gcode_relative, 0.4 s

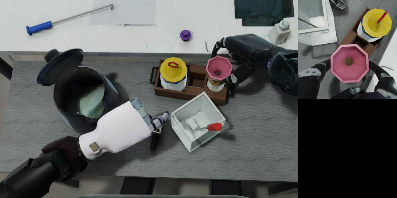R 484 -91 55, -19 39 -90, 89 46 1, 56, tips -1 90 170, -4 165 181, -10 98 117, -31 99 119, -48 100 120. L 357 52 86, 62 -42 -66, 6 -82 57, 39, tips -8 109 159, -6 171 167, 8 110 110, 33 113 109, 41 115 111. Camera 148 -3 849, 31 9 -95, 5 -100 -8

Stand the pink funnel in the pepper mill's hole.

T1 G91 G1 X0.6 Y0.2 Z-2.7 A0.0 B0.0 C0.0 S11.2
T2 G91 G1 X0.0 Y0.0 Z0.0 A0.0 B0.0 C0.0 S43.8
